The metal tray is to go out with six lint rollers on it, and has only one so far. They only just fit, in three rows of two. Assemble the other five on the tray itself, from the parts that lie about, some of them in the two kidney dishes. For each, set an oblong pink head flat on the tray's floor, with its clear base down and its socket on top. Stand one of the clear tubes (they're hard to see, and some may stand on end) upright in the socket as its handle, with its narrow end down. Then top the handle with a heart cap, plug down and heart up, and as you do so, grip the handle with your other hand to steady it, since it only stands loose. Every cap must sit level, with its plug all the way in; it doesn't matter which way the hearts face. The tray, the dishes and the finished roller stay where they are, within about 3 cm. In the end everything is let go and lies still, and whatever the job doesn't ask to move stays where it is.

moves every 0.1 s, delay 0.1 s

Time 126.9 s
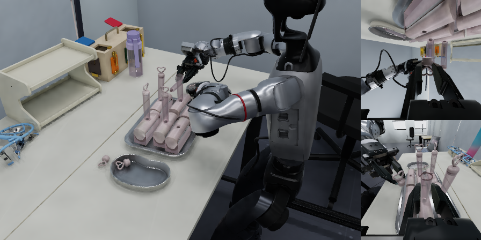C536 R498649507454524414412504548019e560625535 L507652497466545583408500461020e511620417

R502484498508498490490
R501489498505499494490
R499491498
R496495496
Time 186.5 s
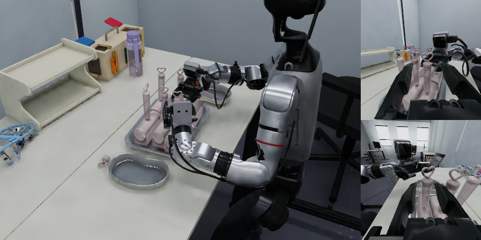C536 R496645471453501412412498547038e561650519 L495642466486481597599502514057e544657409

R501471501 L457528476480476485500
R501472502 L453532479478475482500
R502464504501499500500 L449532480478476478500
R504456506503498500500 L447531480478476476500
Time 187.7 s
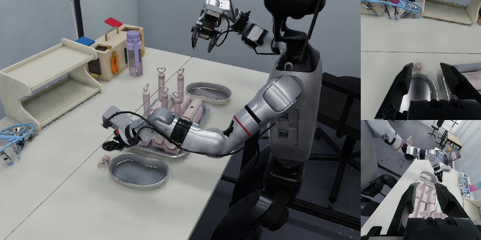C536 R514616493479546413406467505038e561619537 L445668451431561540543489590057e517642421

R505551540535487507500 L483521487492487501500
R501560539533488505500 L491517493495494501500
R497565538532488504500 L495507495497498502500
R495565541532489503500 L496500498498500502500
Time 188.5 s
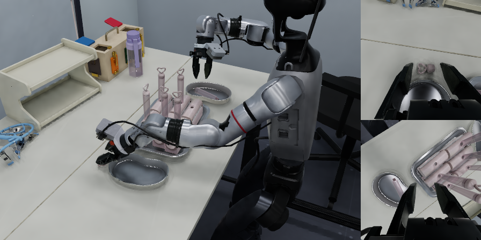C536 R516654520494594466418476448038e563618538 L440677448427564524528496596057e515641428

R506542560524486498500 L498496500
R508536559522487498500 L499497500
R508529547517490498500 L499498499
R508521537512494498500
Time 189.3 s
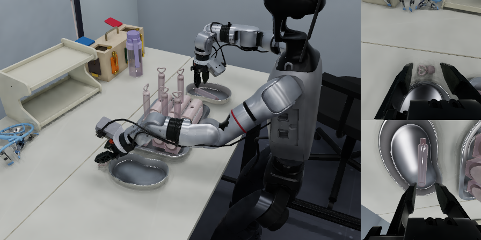C536 R518674543499600499434499425038e556621534 L439676448426563524529498596057e515641428

R504502506
R503501505
R503501505
R503501505
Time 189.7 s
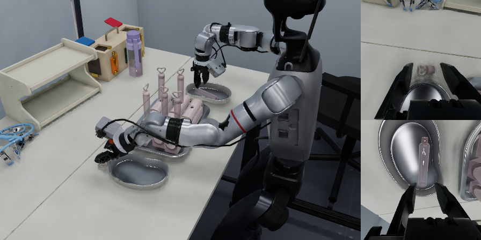C536 R518675544499600500434499425038e556621534 L439676447426563524529498596057e515641428

R502500504
R502500503
R501500502
hold
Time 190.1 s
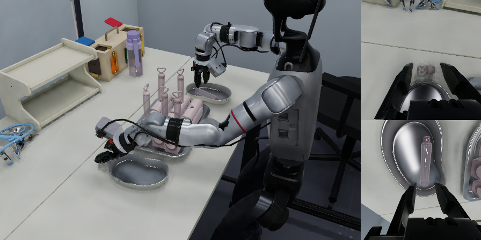C536 R519675545500600500433500426038e556621534 L439676447426563524529498596057e515641428

hold
hold
hold
R499507499 L500507501499499500500
R499512499 L501512501498499500500
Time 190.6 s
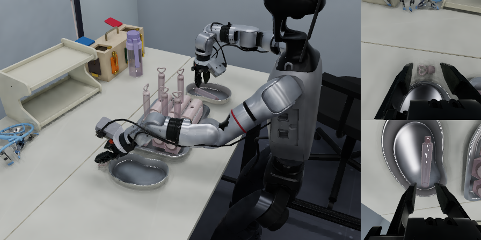C536 R519676545499600500433499426038e556622534 L439677447427564524529498596057e515641428

R501513500 L500512501
R501512501 L500510501
R501511501e495503496 L500510501
R501510502 L500509502
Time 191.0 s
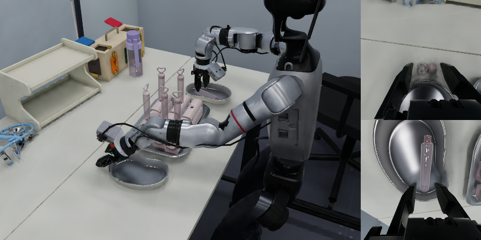C536 R519679544500600500433499426038e556623533 L439680447427564522528499596057e515641429

R501509502e494502495 L500509503
R501508502 L500507502
R500507502 L500507502
R500507502e494502495 L500506502
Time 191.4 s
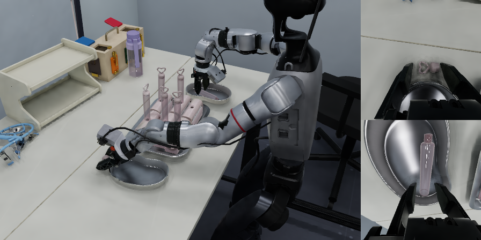C536 R519682544500600499433499426038e555623532 L439683447426564521528500596057e515641430

R501505502 L501505503
R501502502 L501504503
L502503503
Re497500497 L502503502
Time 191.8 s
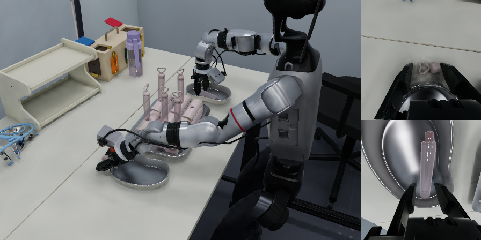C536 R519684544500600500433500426038e554624532 L439684447426564521528500596057e515641430

Re497500497 L501502503
Re496500497 L502503502
Re496500497 L502503501
Re496500497 L501502501
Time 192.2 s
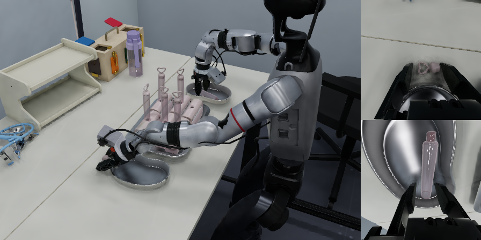C536 R519684545500600500433500426038e554624532 L439684448426564522528500596057e515641430

Re496500497
Re496500497
Re496500497
Re496500497
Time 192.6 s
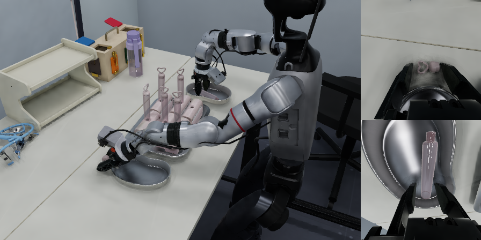C536 R519684545500600500433500426038e554624532 L439685448426564522528500596057e515641430

Re496500497
R499499500499500499471e495499497 L500499500500500501474
R499499500499500500471e495499497 L500499500500500501474
R502500502501500499483 L500499500500500500485
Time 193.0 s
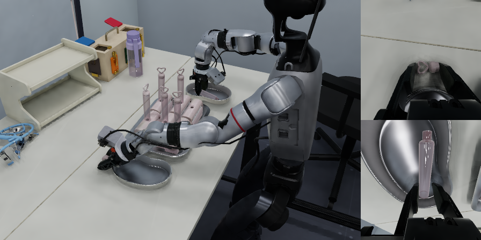C536 R518684544499600499433499426023e554624531 L439684448426564522528500596041e515641430

R502501501500500499490 L500500500500499500495
R499501497499500500490 L500500499500499500495
R499500499499500500490 L500500499500499500495
L500500500500500500505
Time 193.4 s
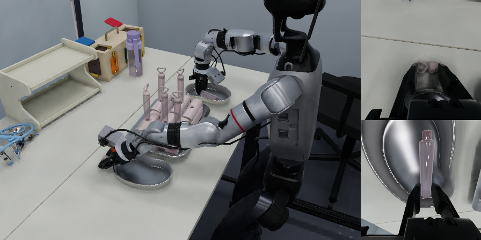C536 R519684545500600499432499426020e553624531 L439684448426563522528500596036e515641430

hold
hold
hold
L500497500
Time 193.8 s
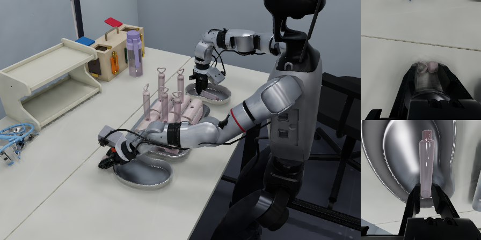C536 R519684545500600499433499426020e553624531 L439684448426564522528500596036e515641430

L500494500
L499483496501496501500
L497472492502491502500
L500474475504477504500
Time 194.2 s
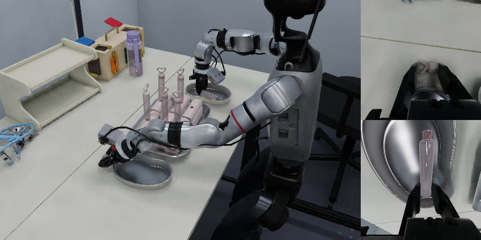C536 R519684545500600499433499426020e553624531 L440682447425563520526500597036e516643429

L503481460506466506500
L509486447506460506500
L514488441506460505500
L523492438504462502500
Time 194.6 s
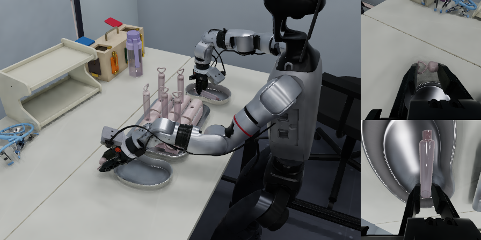C536 R519684545500600499433499426020e553624531 L442677434420559492488496599036e521649429

L529494439503464500500
L536495440501466498500
L540496442500467497500
L544496446499469496500
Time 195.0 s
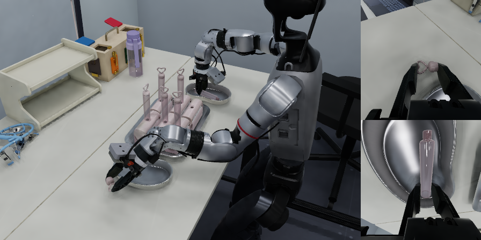C536 R519684545500600499433499426020e553624531 L452676413431561460447494584036e526654430

L545497450499471496500
L541501460499476496500
L535505468499481496500
L521510482499489497500
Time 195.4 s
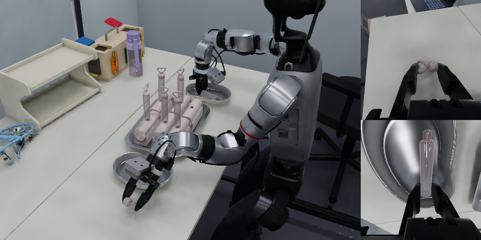C536 R519684545500600499433499426020e553624531 L467676396451563440421498562036e530657430

L510512491499495499500
L503508497
L501504499
hold
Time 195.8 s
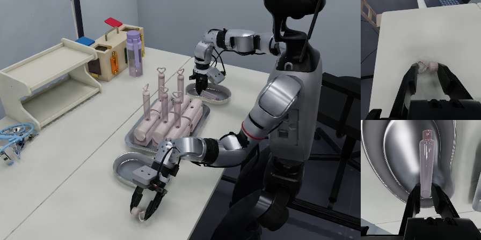C536 R519684545500600499433499426020e553624531 L471679393457564436417499555036e532658430

hold
hold
hold
hold
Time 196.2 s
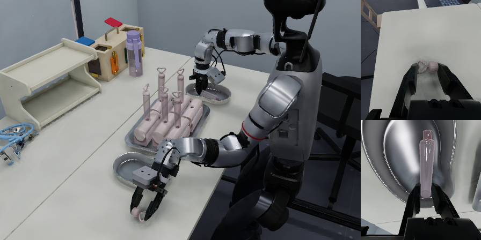C536 R519684545500600499433499426020e553624531 L471679393457564436417499555036e532658430

hold
hold
hold
L500504500
L500507500
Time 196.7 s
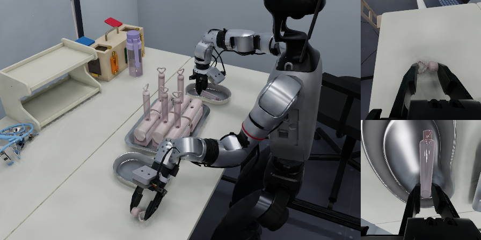C536 R519684545500600499433499426020e553624531 L471679393457564436417500556036e533658430

L500507500
L500507500
L500507500
L500507500
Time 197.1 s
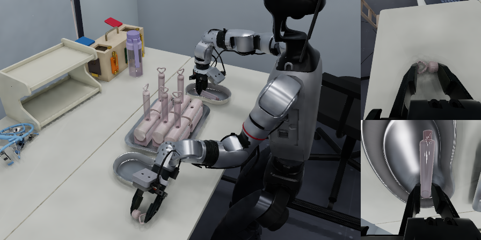C536 R519684545500600499433499426020e553624531 L471682393457564436417500556036e533659430

L500505500
L500504500
L500503500
hold
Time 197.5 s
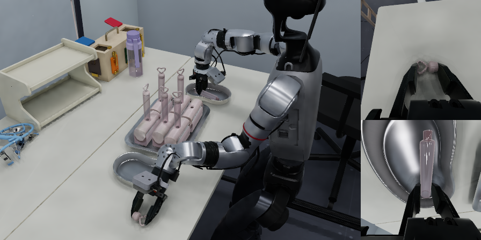C536 R519684545500600499433499426020e553624531 L471684393457564436417500556036e534659430

hold
hold
hold
L500499499500500500514
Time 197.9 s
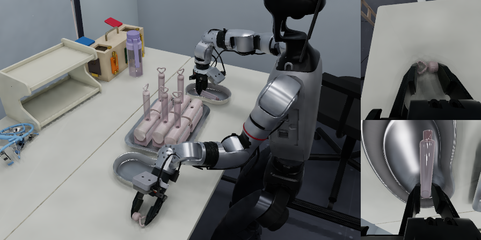C536 R519684545500600499433499426020e553624531 L471684393457564436417500556036e534659430

L500499499500500500512
L500500500500500500506
hold
hold
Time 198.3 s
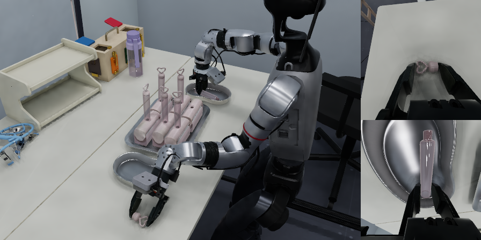C536 R519684545500600499433499426020e553624531 L471684393457564436417500556048e534659430

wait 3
L501498501
L502496503
L505492507
L507490510
L511484512503497500500
L513478512505494500500
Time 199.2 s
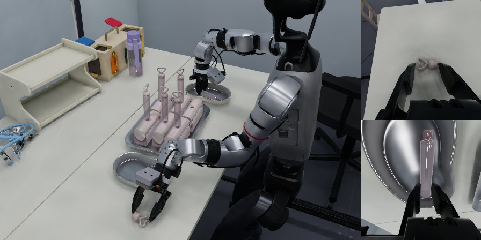C536 R519684545500600499433499426020e553624531 L473681395458564436417500555047e534659432

L518467498516481502500
L522459482525470504500
L524462473535463506500
L525470473540461506500
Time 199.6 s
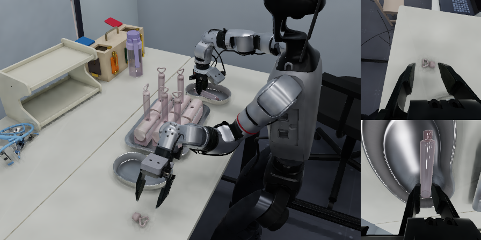C536 R519684545500600499433499426020e553624531 L478668393470574440406486530047e525651437

L517484484544464507500e454429492
L511496494547468507500
L502510503547468507500
L491518512546469508500
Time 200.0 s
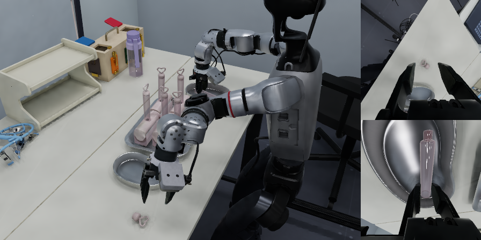C536 R519684545500600499433499426020e553624531 L483659385480595475408473472047e509629433

L482527518541468507500
L475532522538468507500e501485483
L474533521530472506500e501492486
L476530518523477505500
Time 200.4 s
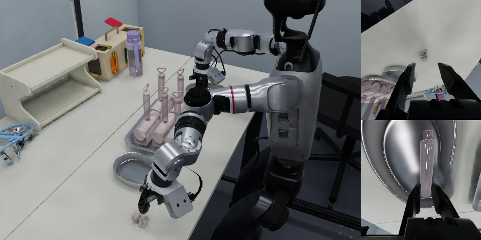C536 R519684545500600499433499426020e553624531 L479668389472595513432490427047e508621426

L482524515513488503500
L486517511507495502500
L489506505502499503500
L491500503
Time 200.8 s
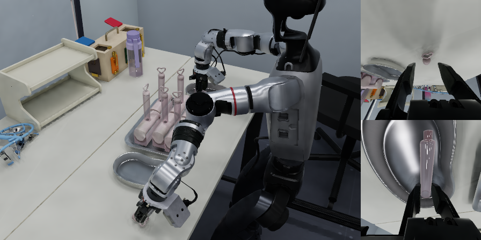C536 R519684545500600499433499426020e553624531 L475677394468592523446502416047e509622423

L493497502
L494497501
L494496502
L494496502
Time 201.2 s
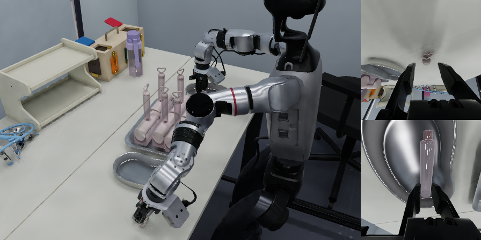C536 R519684545500600499433499426020e553624531 L475678394467592523447502416047e509622423

L496497501
L497498501
L498498501
L498499501
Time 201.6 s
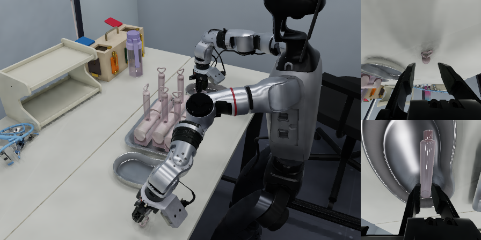C536 R519684545500600499433499426020e553624531 L474677394466591523446501416047e509622423

L499499500
hold
hold
hold
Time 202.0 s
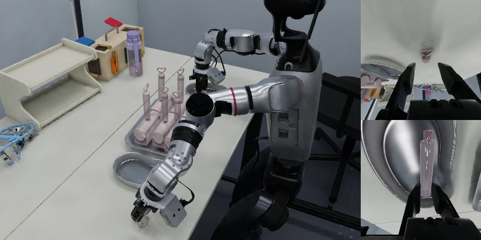C536 R519684545500600499433499426020e553624531 L473677394466591523445501416047e509622423

L497506501500501501492
L495511502501502501492
L495512502
L495511504
L496510503
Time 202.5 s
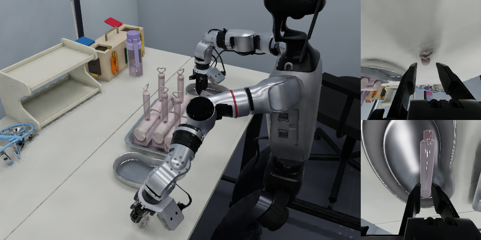C536 R519684545500600499433499426020e553624531 L472680395466591524443500418040e510624422

L498510502
L498509503
L498508502
L498508502
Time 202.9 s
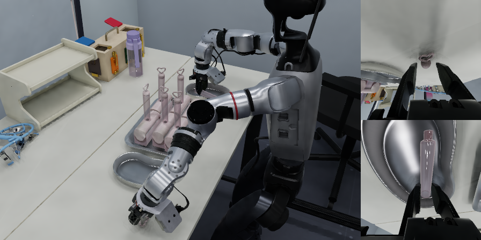C536 R519684545500600499433499426020e553624531 L471682395466591524443500418040e510626421

L499508503
L500505502
L501503501
L501503501
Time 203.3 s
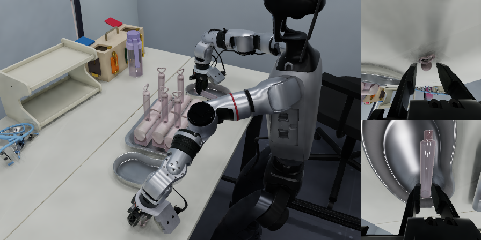C536 R519684545500600499433499426020e553624531 L470684396465591524443500418040e510627421

L501503501
L501502501
L501502500
L501502500
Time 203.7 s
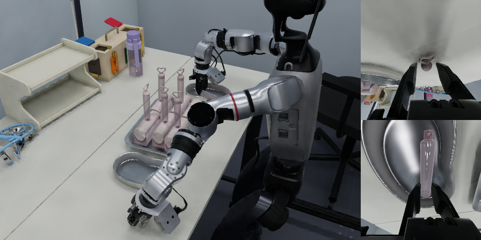C536 R519684545500600499433499426020e553624531 L470684396465591524443500418040e510627421

hold
hold
hold
R500497500 L501500499500500501470
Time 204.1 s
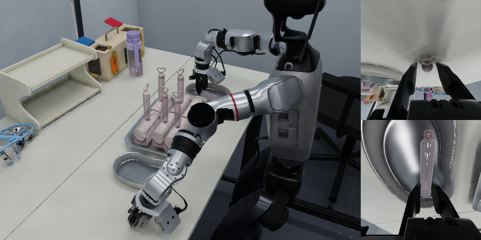C536 R519684545500600499433499426020e553623531 L470685396466591525443501418040e511627420

R500494500 L501500499500500501470
R504481498501499500490 L500500500500500501483
R505470494500497502490 L500500500500500500490
R512463489501494503490 L500500500500500500490
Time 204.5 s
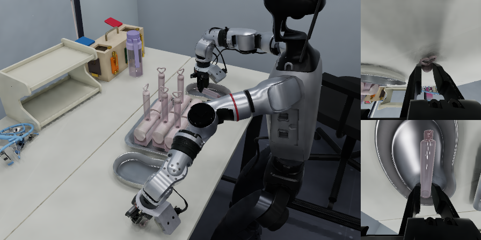C536 R521680546502600502433503426020e556622533 L470685396465590525443501418021e511627420

R514462479500490503490 L500500500500500500490
R521458473500487504490 L500497500
R524455467498484506490 L500494500
R524451462495483513490 L503485489491496498490e495494513
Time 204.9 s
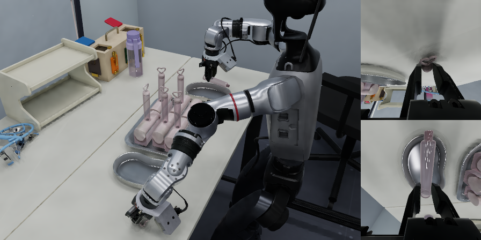C536 R528666542498600505441503419020e570616540 L470684396465590525444501417021e510627421

R520449457492483520490 L507477478482492496490e493490521
R508454458489486528490 L512470462471487495490
R499461459487488531490 L516467450465484494490
R490468466489490533490 L520462446460484492490
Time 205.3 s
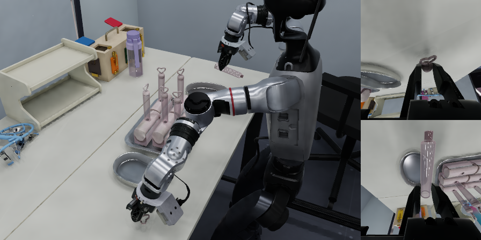C536 R535650531475597495456484412020e587606540 L472678389467594502451485414021e509624428

R486471472492492533490 L518457450460486492490
R482476473494491534490 L517449452458488493490
R480478473495490536490 L517444455458490492490
R477482472496485537490 L516437459457493492490
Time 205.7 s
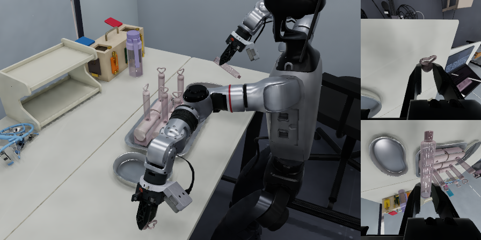C536 R531641521441579482475461411020e599599535 L477665374478587456460450423021e508625435

R476485472498482538490 L515434464457496490490
R474490472502476537490 L512429470455500490490
R474493473505472537490 L508426476455503489490
R473499473508465535490 L505424484455507488490
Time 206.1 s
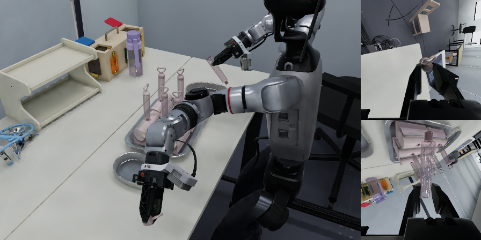C536 R522637511420547463515456412020e600599534 L481645362488557419455424454021e510629438

R473503475510462534490 L501423490455510487490
R472512481511464529490 L498426499456515486490
R473519484511466524490 L494429505457519485490
R477524493509479516490 L492437514459523484490
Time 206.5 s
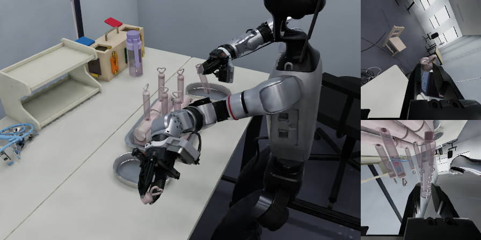C536 R512639500432521430566476429020e586614541 L482622358480512403439421503021e513637438

R480525500506490509490 L489444521461526483490
R488517503503498505490 L488453528464529484490
R493510502 L486461533467531484490
R497502502 L486472538471532484490
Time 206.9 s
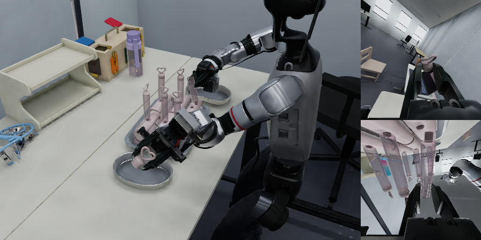C536 R506648498441519422578487438020e575624541 L478606364448477418434449555021e518645431

R498498501 L485481543474534484490
R499496501e497494501 L486491547477535484490
R500496500e497493501 L488498549478535484490
R499495500 L490506553481536485490
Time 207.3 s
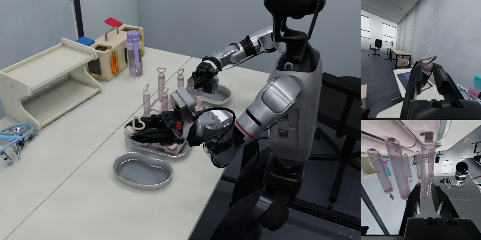C536 R506649498441520422578489439020e575624541 L472600380413471461462488592021e524648416

R499496501 L492511554482536485490
R499495500 L496517555485535487490
R499496500 L500520555485533488490
R499496500 L503527558488533488490
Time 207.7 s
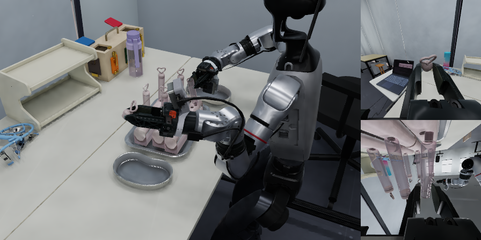C536 R506649498441519422578488438020e574624541 L469606401401485508506511599021e531648407

R499498500 L506529560488532489490
L511532560489531490490
Re497493500 L515534560490530491490
Re496493500 L520536559492529491490
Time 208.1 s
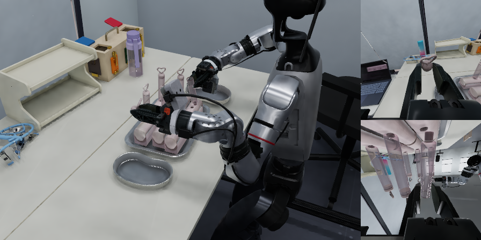C536 R506648498441518422578489438020e574623541 L471618420410502543543519589021e536650404

L523537558493527492490
R501503501 L528538556494526493490
L531537555495525493490
L537536553496524493490
